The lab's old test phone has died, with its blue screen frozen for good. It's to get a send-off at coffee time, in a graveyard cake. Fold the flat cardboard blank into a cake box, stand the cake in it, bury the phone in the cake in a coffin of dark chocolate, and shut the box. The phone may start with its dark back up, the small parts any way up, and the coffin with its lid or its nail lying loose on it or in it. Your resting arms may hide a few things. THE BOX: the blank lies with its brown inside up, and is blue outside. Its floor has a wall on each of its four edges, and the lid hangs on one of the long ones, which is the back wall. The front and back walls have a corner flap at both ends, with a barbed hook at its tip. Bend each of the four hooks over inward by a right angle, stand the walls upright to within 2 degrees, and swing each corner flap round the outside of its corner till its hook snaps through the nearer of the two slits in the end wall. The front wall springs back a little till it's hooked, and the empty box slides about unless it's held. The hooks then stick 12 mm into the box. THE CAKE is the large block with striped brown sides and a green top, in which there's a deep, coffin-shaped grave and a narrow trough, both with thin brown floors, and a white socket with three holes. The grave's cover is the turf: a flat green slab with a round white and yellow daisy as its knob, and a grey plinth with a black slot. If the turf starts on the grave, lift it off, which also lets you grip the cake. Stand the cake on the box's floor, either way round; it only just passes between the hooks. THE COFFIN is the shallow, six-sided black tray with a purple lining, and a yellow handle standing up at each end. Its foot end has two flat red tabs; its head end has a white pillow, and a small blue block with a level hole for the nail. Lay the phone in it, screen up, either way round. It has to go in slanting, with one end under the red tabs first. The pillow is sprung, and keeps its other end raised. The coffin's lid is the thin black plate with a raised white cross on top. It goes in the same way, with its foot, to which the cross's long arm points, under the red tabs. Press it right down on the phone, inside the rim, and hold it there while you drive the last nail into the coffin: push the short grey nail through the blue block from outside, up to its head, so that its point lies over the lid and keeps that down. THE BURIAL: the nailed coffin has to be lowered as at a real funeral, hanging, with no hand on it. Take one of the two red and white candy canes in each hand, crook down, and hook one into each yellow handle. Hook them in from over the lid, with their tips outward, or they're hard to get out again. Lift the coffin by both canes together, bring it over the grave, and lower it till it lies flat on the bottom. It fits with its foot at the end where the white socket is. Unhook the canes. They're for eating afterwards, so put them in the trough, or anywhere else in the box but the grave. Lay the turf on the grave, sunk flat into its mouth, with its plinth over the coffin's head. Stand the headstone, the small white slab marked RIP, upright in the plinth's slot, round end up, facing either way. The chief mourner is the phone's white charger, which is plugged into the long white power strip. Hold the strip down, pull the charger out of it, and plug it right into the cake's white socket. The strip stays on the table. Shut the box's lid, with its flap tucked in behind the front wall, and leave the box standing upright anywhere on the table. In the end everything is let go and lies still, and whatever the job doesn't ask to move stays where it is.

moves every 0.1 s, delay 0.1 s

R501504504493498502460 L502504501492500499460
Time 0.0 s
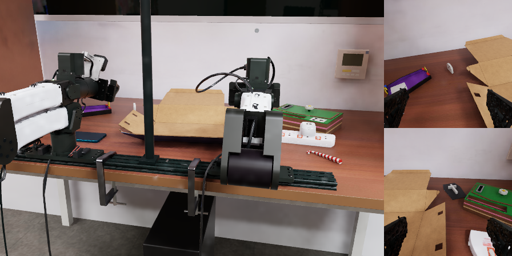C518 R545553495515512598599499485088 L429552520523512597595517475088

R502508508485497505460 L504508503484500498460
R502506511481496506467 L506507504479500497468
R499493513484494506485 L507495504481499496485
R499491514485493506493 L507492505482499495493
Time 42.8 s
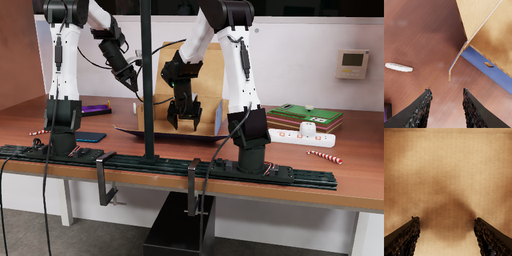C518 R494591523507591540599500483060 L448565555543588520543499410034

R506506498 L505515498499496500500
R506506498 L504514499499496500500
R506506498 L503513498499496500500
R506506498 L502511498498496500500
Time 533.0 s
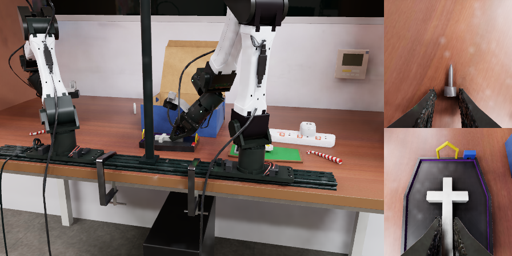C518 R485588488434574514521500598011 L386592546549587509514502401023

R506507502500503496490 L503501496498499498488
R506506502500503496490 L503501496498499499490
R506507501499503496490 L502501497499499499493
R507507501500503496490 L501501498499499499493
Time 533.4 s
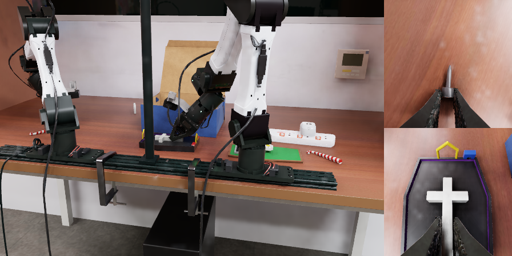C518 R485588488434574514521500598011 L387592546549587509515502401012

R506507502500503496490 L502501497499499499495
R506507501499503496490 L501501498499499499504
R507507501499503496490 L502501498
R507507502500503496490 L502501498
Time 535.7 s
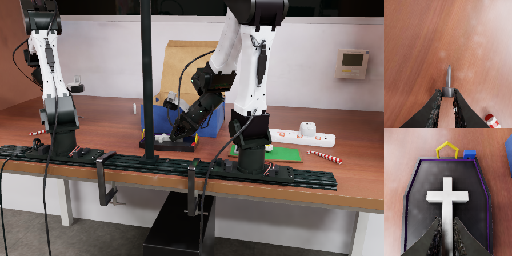C518 R485588488434574514521500598011 L395587539552585503511497401012

R506506502500503496490 L537490480504505497500
R506506502500503496490 L537490480504504497500
R507506502500503496490 L536489480504504497500
R507506502500503496490 L537490480504504496500
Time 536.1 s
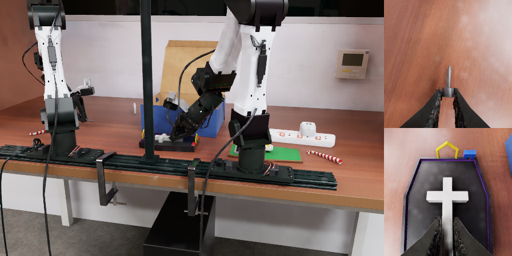C518 R485588488434574514521500598011 L407587530555583499503496400012

R506506502500503496490 L537491480504504496500
R506506501500503496490 L537492480503504496500
R506506502500503496490 L537492480503504496500
R507506502500503496490 L537492479503503496500
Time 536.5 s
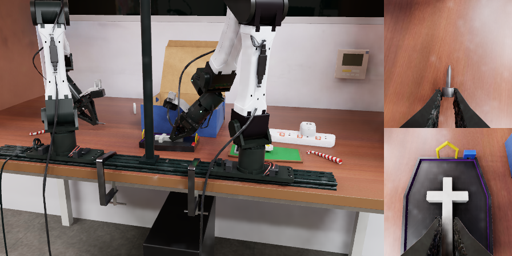C518 R485588488434574514521500598011 L419588523558582495496497400012

R507507502500503496490 L537493479502503495500
R506506501500503496490 L538493479502503495500
R506507501499503496490 L538494479502503495500
R507507501499503496490 L538493478502502495500
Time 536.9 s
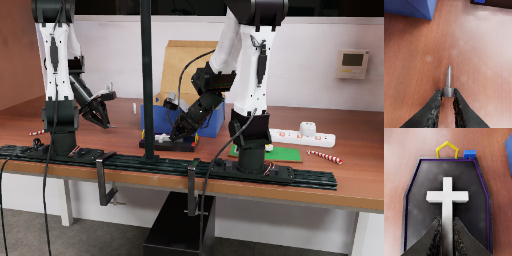C518 R485588488434574514521500598011 L431588515560580491489498401012

R507506502500503496490 L536493479501502495500
R506506502500503496490 L533494481500501495500
R506506501500502496490 L528494484500500495500
R506506501500503496490 L522494487500499496500
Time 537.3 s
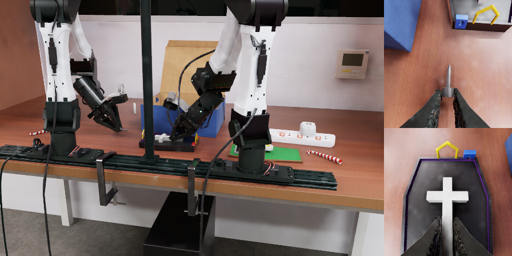C518 R485588488434574514521500598011 L444589507562578488482499402012

R506506502500503497490 L518495490500499496500
R506506502500503496490 L516496492500499497500
R506507501499503496490 L514496493500499497500
R506507501499502496490 L512496494501499497500
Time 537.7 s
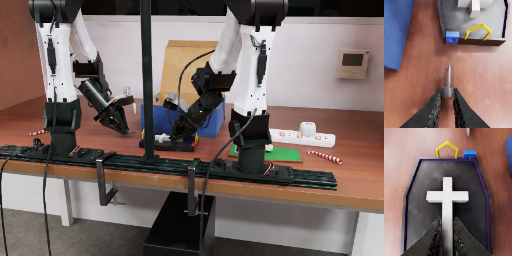C518 R485588488434574514521500598011 L448589504562577486481498402012

R507506502500503496490 L510495496501498497500
R506506502500502497490 L509497497501498498500
R506506502500502497490 L508498498501498498500
R505506501500502496490 L508499498
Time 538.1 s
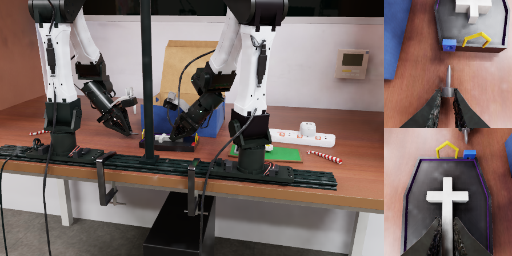C518 R485588488434574514521500598011 L451590503563577487481499402012

R505506500500502496490 L506498498
R505506501500502496490 L505497498
R506506502500503496490 L503496498
R506506502500503497490 L503496498
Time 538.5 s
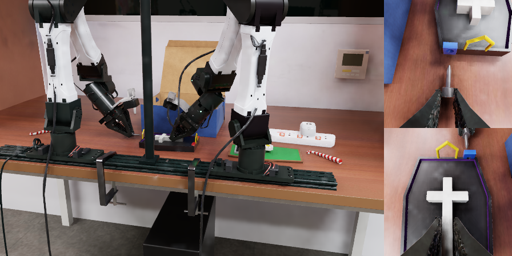C518 R485588488434574514521500598011 L452591503563577487481499402012

R506506502500503497490 L502496498
R507506501499503496490 L502496499
R506507500499502496490 L502496499
R506506501500502496490 L502495499
R505506502500502497490 L502495499
R506506502500502497490 L502495499
R506506501500502496490 L502495499
R505506500500502496490 L502495499
R505506501500502497490 L502496500
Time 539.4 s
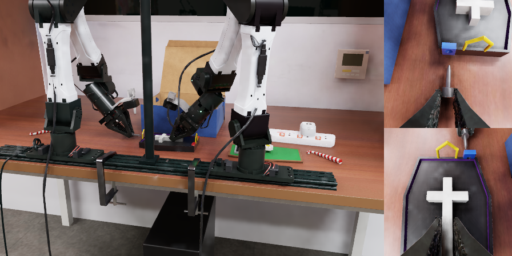C518 R485588488434574514521500598011 L452591503563576487482498402012

R506506502500502497490 L502497501
R506506501499502496490 L501498500
R505506500499502496490
R505506501500502497490
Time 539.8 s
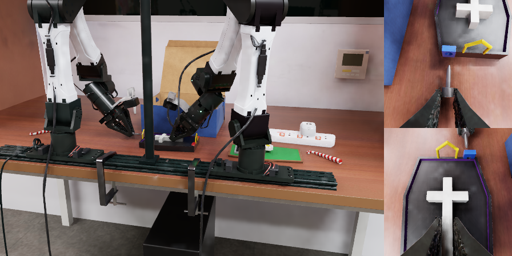C518 R485588488434574514521500598011 L452590503564576488482499402012

R505506502500502497490
R506506501500502497490
R506506500499502496490
R505506500499502496490
R505506501500502497490
R505506502500502497490
R506506501500502497490 L502500500501501500500
R506506500499502496490 L504500501501502501500
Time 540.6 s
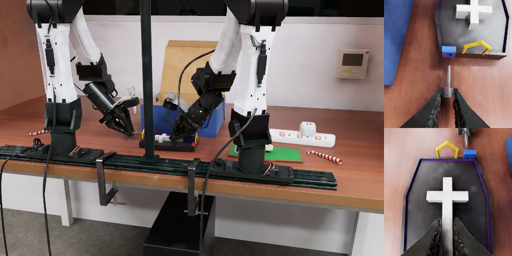C518 R485588488434574514521500598011 L453590502564576488482500402012

R505506500499502496490 L505500501
R505506501500502497490 L505500502501502502500
R505506502500502497490 L503500503
R506506501500502497490 L500500505
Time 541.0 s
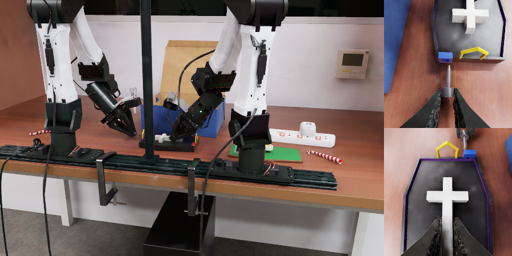C518 R485588488434574514521500598011 L454590501564576486480499402012

R506506500499502496490 L499500506
R505506500499502496490 L499500506
R505506501500502497490 L499500506
R505506501500502497490 L499500506
R506506501500502497490 L498500506
R506506500499502496490 L499500506
R505506500499502496490 L499499506
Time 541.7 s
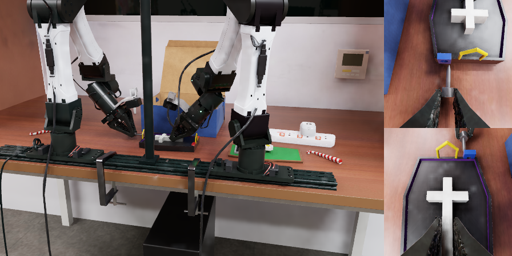C518 R485588488434574514521500598011 L454590501563576486480499402012

R505506501500502497490 L500499506
R505506502500502497490 L500499506
R506506501500502497490 L500498506
R506506500499502496490 L500498506
R505506500499502496490 L500498506
R505506501500502497490 L500498506
R505506502500502497490 L500498506
R506506501500502497490 L500499505
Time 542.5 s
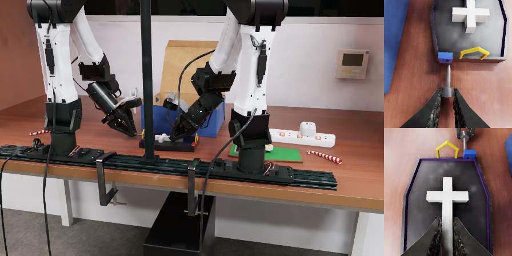C518 R485588488434574514521500598011 L454590502563577487480500402012

R506506500499502496490 L500500502
R505506500499502496490
R505506501500502497490
R505506502500502497490 L500502500
R506506501500502497490 L500504500
R506506500499502496490 L500504500
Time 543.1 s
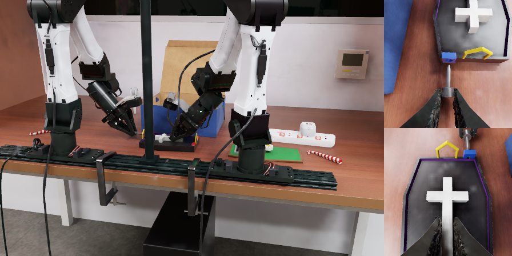C518 R485588488434574514521500598011 L455590503563577488480501402012

R505506500499502496490 L500503498
R505506501500502497490 L500504497
R505506501500502497490 L500504497
R506506501500502497490 L499504497
R506506500499502496490 L499504496
R505506500499502496490 L499504497
R505506501500502497490 L499504496
R505506502500502497490 L499503496
R506506501500502497490 L499503497
R505506500499502496490 L499504497
R505506500499502496490 L499504497
R505506501500502497490 L499503496
R506506502500502497490 L499504496
R506506501500502497490 L499504497
R505506500499502496490 L499504496
R505506500499502496490 L499504496
R505506501500502497490 L499504497
R506506502500502497490 L499504496
R506506501500502497490 L499504496
R505506500500502496490 L499504497
R505506500499502496490 L499504497
R506506501499502496490 L499503497
R506506502500503497490 L499503496
R505506502500502497490 L499504497
R505506501500502497490 L499504497
R506506500499502496490 L499503497
R506506500499502496490 L499504496
R505506501500502497490 L499504497
R505506501500502497490 L499504497
R505506501500502497490 L499503497
R506506500499502496490 L499504496
R506506500499502496490 L499504497
R505506501500502497490 L501502497
R505506501500502497490 L502501497498502501500
R505506501500502497490 L502501497
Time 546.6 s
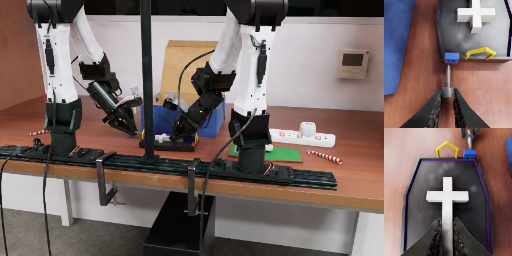C518 R485588488434574514521500598011 L455590503563577488479502402012

R506506500499502496490 L501501498
R506506500499502496490 L500502497
R505506501500502497490 L500503497
R505506501500502497490 L499503497
R505506501500502497490 L499503497
R505506500499502496490 L499503497
R506506500499502496490 L499502497
R505506501500502497490 L499503497
R505506502500502497490 L500502498
R505506501500502497490 L500502497
R506506500499502496490 L500502498
R506506500499502496490 L499502498
R505506501500502497490 L499502498
R505506501500502497490 L500502498
R505506501500502497490 L500502498
R506506500499502496490 L500502498
R506506500499502496490 L500502498
R505506501500502497490 L499502498
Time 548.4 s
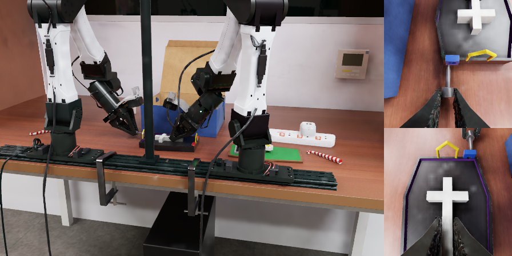C518 R485588488434574514521500598011 L455590504563577488478502402012

R505506501500502497490 L499501498
R505506501500502497490
R506506500499502497490
R506506500499502496490
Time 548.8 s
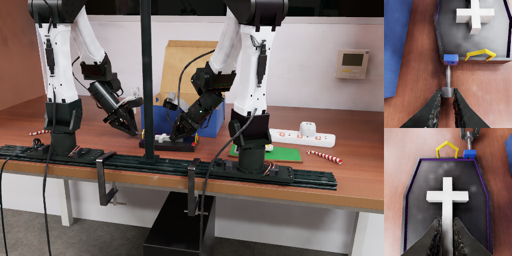C518 R485588488434574514521500598011 L455590503562577487478501402012

R505506500500502497490
R505506501500502497490
R506506500500502497490
R506506500499502496490 L501503499
R505506500499502496490 L502506498
R505506501500502497490 L501505497
R505506502500502497490 L501504497
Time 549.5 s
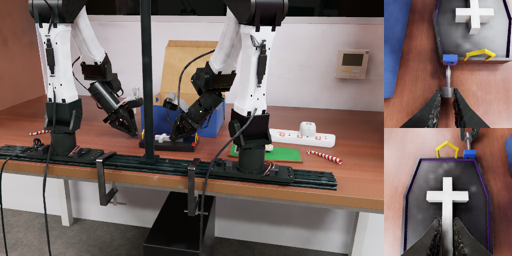C518 R485588488434574514521500598011 L455590503562577486478501402012

R506506501500502497490 L500504496
R505506500499502497490 L500504496
R505506500499502497490 L500504496
R505506500500502497490 L500504496
R505506500500502497490 L500504496
R506506500499502496490 L500504495
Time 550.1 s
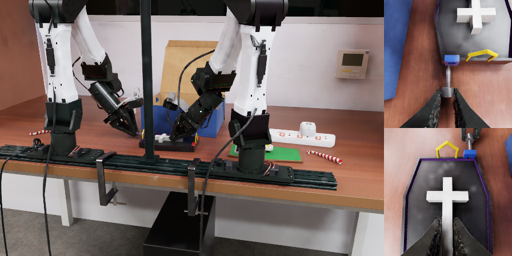C518 R485588488434574514521500598011 L456590504562577487477502403012

R506506500499502496490 L499503495
R505506501500502497490 L499502496
R505506501500502497490 L499502497
R505506501500502497490 L499502497
R506506500499502497491 L499502497
R506506500499502496491 L499502497
R505506500500502497490 L499501497
R505506501500502497491 L499501498
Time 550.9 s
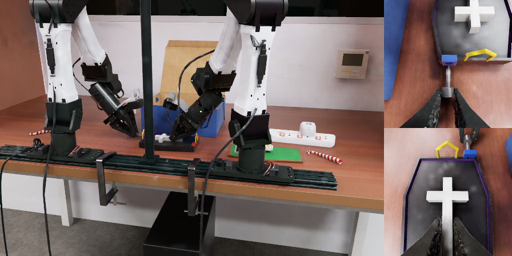C518 R485588488434574514521500598011 L456591502562577486477501403012

R506506500500502497490
R506506500499502497491
R506506500499502497490 L502500499500498500500
R505506500500502497490 L503501498
R505506501500502497491 L505500498
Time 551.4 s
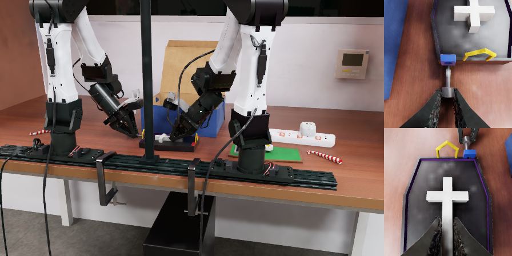C518 R485588488434574514521500598011 L456592502562577487478501402012

R506506500499502497490 L507498498500498499500
R506506500499502497491 L508497498
R505506500500502497491 L510497498500498499500
R505506500500502497491 L511497497
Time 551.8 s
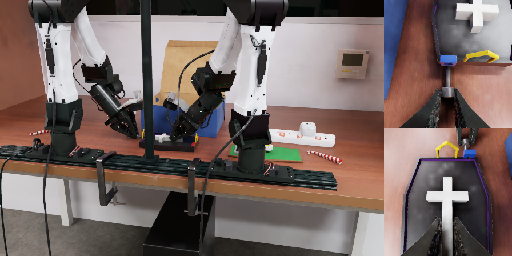C518 R485588488435574514521500598011 L456592502561578488481501402012

R505506499499501497491 L513497496
R505506499499501497491 L514497495499501497500
R505506499500501497491 L516497493499501496500
R504506499500501497491 L518497492499502496500
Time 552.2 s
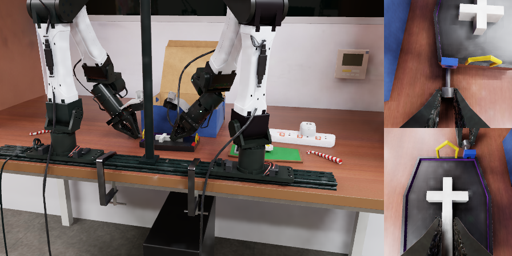C518 R486588489435574515523500597011 L457592503559580491484501401012

R505506499500501497491 L520497490498503495500
R504506498 L518497489497504494500
R503506497 L520497488497505494500
R503506497 L500500500500500500500
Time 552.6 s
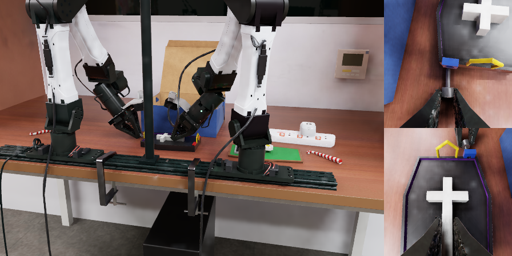C518 R486588489436575516524500597011 L458592504558581493486502401012

R503506497 L500500500500500500500
R503506497 L496500500
R503506497 L496500500
R503506497 L494500501
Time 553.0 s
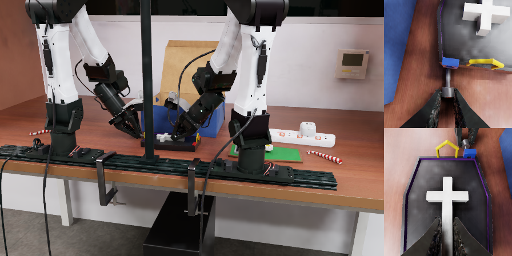C518 R486588489436575516524500597011 L458592504558581494486502401012

R503506497 L491500501
R503506497 L489500503
R503506497 L488500504
R503506497 L491500504
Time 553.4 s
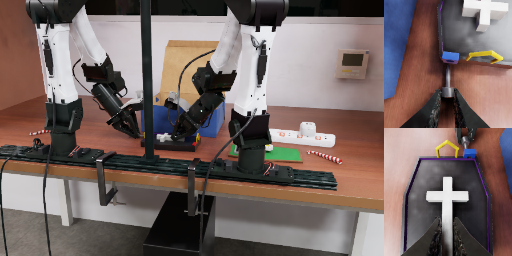C518 R486588489436575516524500597011 L456592504560580493486502401012

R502506497 L492497505501505498500
R503506497 L491495506500507496500
R503506497 L493492509500511493500
R503506497 L496489511501513490500
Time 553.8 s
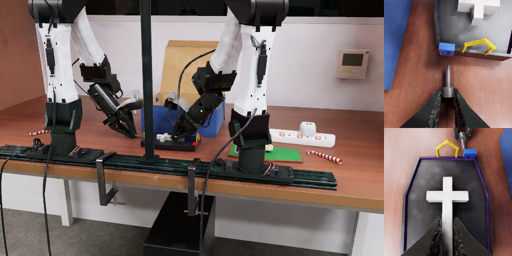C518 R486588489436575516524500597011 L453592503561578486482496402012

R503506497 L499490512504511491500
R503506497 L502491512507508493500
R503506497 L503491510507505495500
R503506497 L502491509505502496500
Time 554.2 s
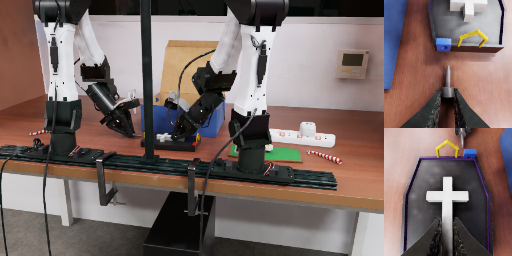C518 R486588489436575516524500597011 L453592504563575481475497403012

R503506497 L502492509503501496500
R503506497 L502492509503501497500
R503506497 L501492509503501497500
R503506497 L501492509503500497500
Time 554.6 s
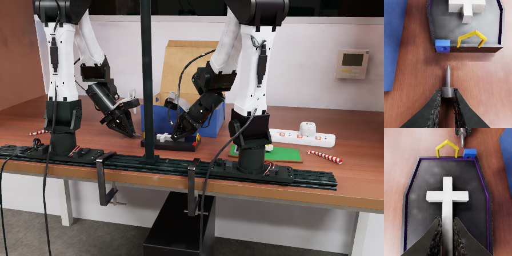C518 R486588489436575516524500597011 L453592504564575481473498404012

R503506497 L501493509503500497500
R503506497 L501493509503500497500
R503506497 L501493508503500497500
R503506497 L501493508503500497500
R503506497 L501493508503500497500
R503506497 L501493508502500497500
R503506497 L501493508502500497500
R503506497 L502493508502500498500
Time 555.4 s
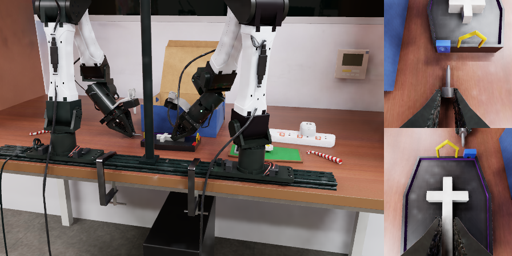C518 R486588489436575516524500597011 L453591504564574481473499404012

R503506497 L501494506
R503506497 L501495506
R503506497 L501495506
R503506497 L501495506
R503506497 L501495506
R503506497 L501495506
R503506497 L501496505
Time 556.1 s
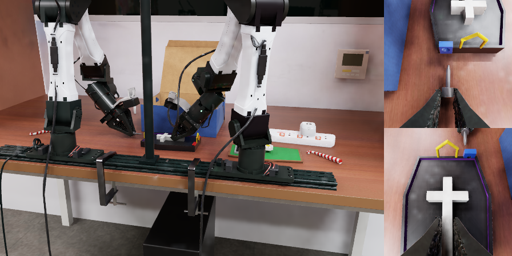C518 R486588489436575516524500597011 L453590505565574482473499404012

R503506497 L501497503
R503506497
R503506497
R503506497
R503506497
R503506497
R503506497
R503506497 L501500499
R503506497 L502500498
R503506497 L503500497
R503506497 L504500497
R503506497 L505500496
R503506497 L505499495
R503506497 L505500495
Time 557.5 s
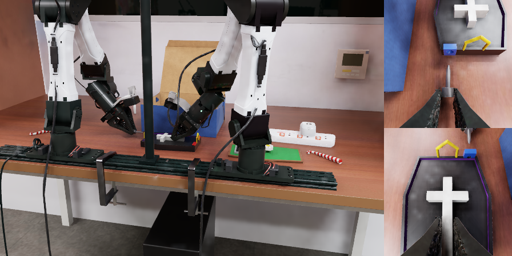C518 R486588489436575516524500597011 L453590506565573482473500404012

R503506497 L504500495
R503506497 L503500496
R503506497 L503500495
R503506497 L502500495
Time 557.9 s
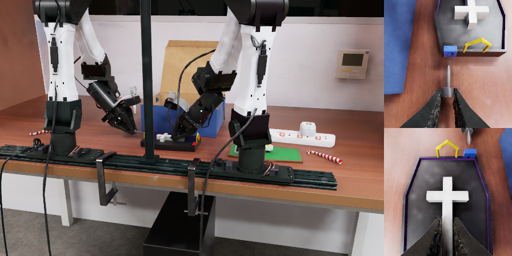C518 R486588489436575516524500597011 L454590506565573482473500404012

R503506497 L502500495
R503506497 L502500495
R503506497 L502500495
R503506497 L502500495
R503506497 L502500495
R503506497 L502500495
R503506497 L502500495
R503506497 L501501496
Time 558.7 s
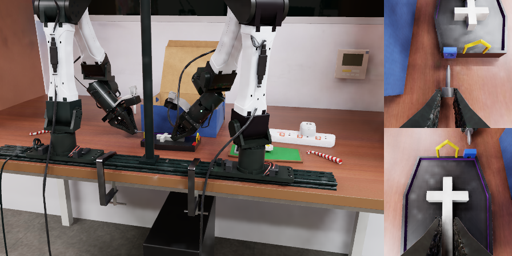C518 R486588489436575516524499597011 L454589506565574482473501404012

R503506497 L501501498
R503506497 L500501498
R503506497 L500501498
R503506497 L500500498
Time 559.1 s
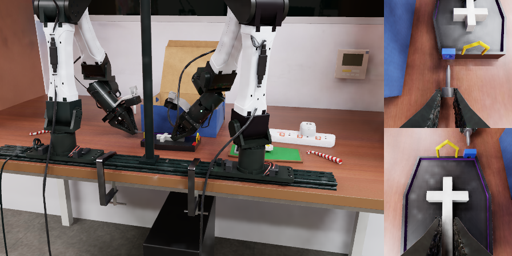C518 R486588489436575516524499597011 L455589505565574482474500404012

R503506497 L500500498
R503506497
R503506497 L500501498
R503506497 L500501498
R503506497
R503506497
R503506497
R503506497
R503506497
R503506497
R503506497
R503506497
R503506497
R503506497
R503506497
R503506497
R503506497
R503506497 L501500500
R503506497 L502500500
R503506497 L503500499
R503506497 L503500499
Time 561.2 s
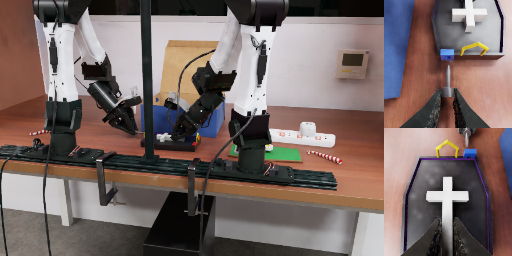C518 R486588489436575516524499597011 L455590505565574482473500404012

R503506497 L502500499
R503506497
R503506497
R503506497
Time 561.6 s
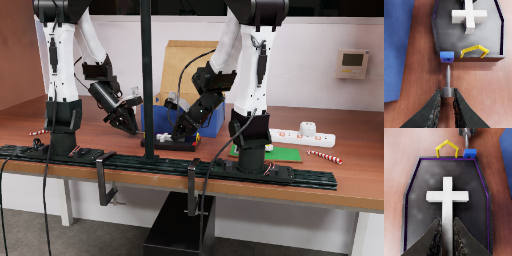C518 R486588489436575516524500597011 L456590505565574482474500404012

R503506497
R503506497
R503506497
R503506497
R503506497
R503506497
R503506497
R503506497
R503506497
R503506497
R503506497
R503506497
R503506497
R503506497
R503506497
R503506497
R503506497
R503506497
R503506497
R503506497 L501500500
R503506497 L503500500
R503506497 L503500500
R503506497 L503499499
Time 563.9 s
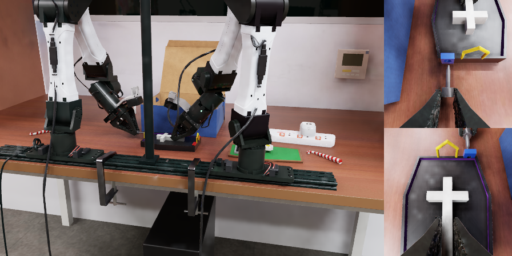C518 R486588489436575516524500597011 L456590505565574482473501404012

R503506497 L503500499
R503506497 L504500500
R503506497 L504500499
R503506497 L503500499
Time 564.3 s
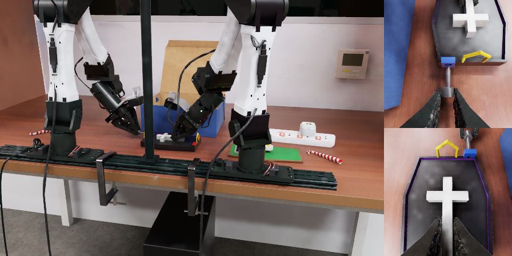C518 R486588489436575516524500597011 L458590505565574482473501404012

R503506497
R503506497
R503506497
R503506497
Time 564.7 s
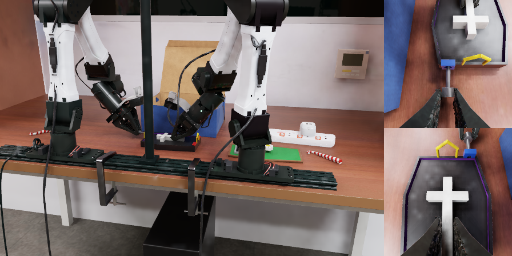C518 R486588489436575516524500597011 L458589504565574482473500404012

R503506497
R503506497
R503506497
R503506497
R503506497
R503506497
R503506497
R503506497
R503506497
R503506497 L503500499
R503506497 L505500499
R503506497 L506500498
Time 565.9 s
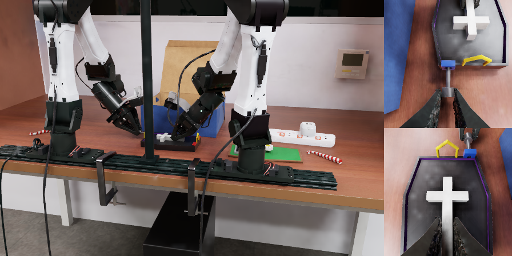C518 R486588489436575516524500597011 L459590504565574482473501404012

R503506497 L506500498
R503506497 L506500497
R503506497 L507500497
R503506497 L507500497
